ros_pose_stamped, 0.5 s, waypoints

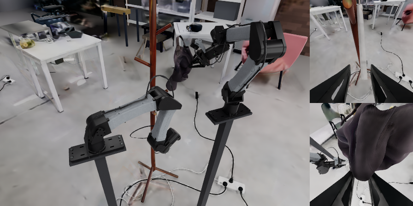R 261 -231 1168, 44 66 -61, 86 -50 8, 33. L 196 -31 776, 87 -22 -45, -27 -96 -5, 46. Camera -548 276 1620, 75 -28 -60, -35 -94 0
right_pose: {position: {x: 0.2614, y: -0.2312, z: 1.1681}, orientation: {x: -0.770, y: -0.461, z: -0.399, w: 0.189}}
right_gripper: {position: 0.0330}
left_pose: {position: {x: 0.1955, y: -0.0310, z: 0.7756}, orientation: {x: 0.841, y: -0.129, z: 0.523, w: 0.052}}
left_gripper: {position: 0.0460}

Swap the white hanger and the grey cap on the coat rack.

right_pose: {position: {x: 0.2144, y: -0.1351, z: 1.1563}, orientation: {x: -0.727, y: -0.515, z: -0.404, w: 0.209}}
right_gripper: {position: 0.0236}
left_pose: {position: {x: 0.1528, y: -0.0235, z: 0.8757}, orientation: {x: 0.835, y: -0.159, z: 0.523, w: 0.061}}
left_gripper: {position: 0.0464}
